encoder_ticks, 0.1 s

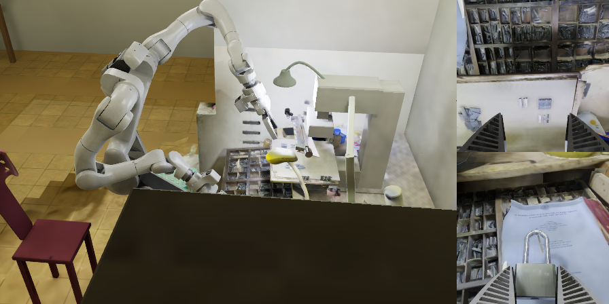R joints -109 -10 -24 -136 17 -36 -44, 398 -150 -50, 78 -14 -61, -18 -98 0, 53. L joints -58 42 126 -121 14 -10 -61, 544 99 204, 45 0 -89, 0 100 1, 78. Camera 514 -1551 1217, -8 82 -56, 99 10 0
806,1935,1776,496,2246,1637,1551,53,1393,2523,3482,676,2209,1934,1356,78

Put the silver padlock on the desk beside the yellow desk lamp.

807,1937,1781,494,2247,1636,1550,12,1393,2523,3482,676,2209,1934,1356,80
